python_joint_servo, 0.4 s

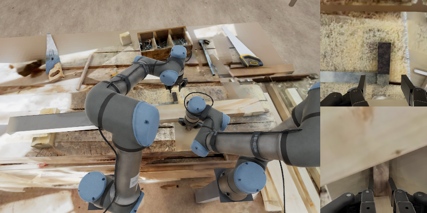R joints -35 -88 -143 -37 85 72, 320 -135 20, 8 -2 -100, -30 -95 -1, 21. L joints -115 -118 -88 -64 90 -32, 538 -68 99, 0 0 -100, 11 -99 0, 51. Camera -110 44 996, 51 -1 -86, -5 -100 -1
right.servo_j([-0.614, -1.539, -2.497, -0.646, 1.488, 1.250])
right.gripper.move(0.021)
left.servo_j([-2.003, -2.063, -1.528, -1.121, 1.577, -0.552])
left.gripper.move(0.051)

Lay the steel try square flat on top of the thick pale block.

right.servo_j([-0.629, -1.563, -2.473, -0.647, 1.488, 1.254])
right.gripper.move(0.000)
left.servo_j([-2.016, -2.101, -1.532, -1.077, 1.577, -0.565])
left.gripper.move(0.052)
